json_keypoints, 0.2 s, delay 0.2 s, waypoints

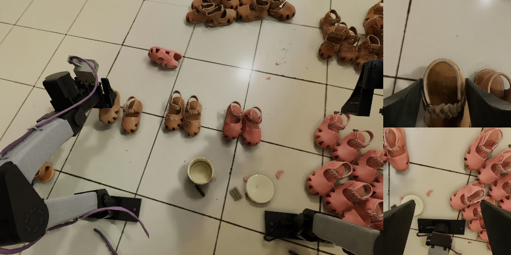R 274 -345 304, 47 3 -88, 2 -100 -2, 86. L 387 373 98, 83 -3 -56, -5 -100 -1, 55. Camera 57 0 707, 34 8 -94, 9 -99 -5
{"right": {"points": [217.1, -348.9, 409.7, 272.7, -292.5, 305.2, 274.7, -398.3, 302.7]}, "left": {"points": [287.4, 377.5, 165.0, 385.0, 336.1, 97.7, 388.5, 410.6, 98.2]}}

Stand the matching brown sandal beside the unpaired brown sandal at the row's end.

{"right": {"points": [217.2, -347.9, 409.8, 271.8, -291.9, 304.4, 274.1, -398.4, 302.8]}, "left": {"points": [283.0, 381.4, 149.4, 379.9, 343.7, 80.6, 383.3, 411.4, 81.6]}}
